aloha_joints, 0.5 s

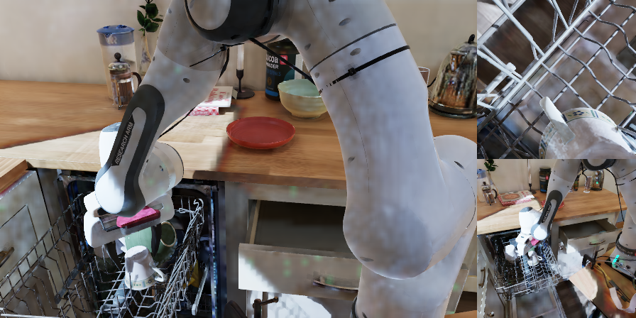R joints 36 36 6 -121 -8 157 -110, 408 389 -176, -1 0 -100, -43 90 1, 82. Camera -340 290 459, 87 -17 -46, -19 -98 0
[0.637, 0.625, 0.104, -2.109, -0.134, 2.744, -1.920, 0.99]

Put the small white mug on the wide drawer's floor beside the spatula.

[0.622, 0.651, 0.116, -2.082, -0.173, 2.740, -1.916, 0.95]
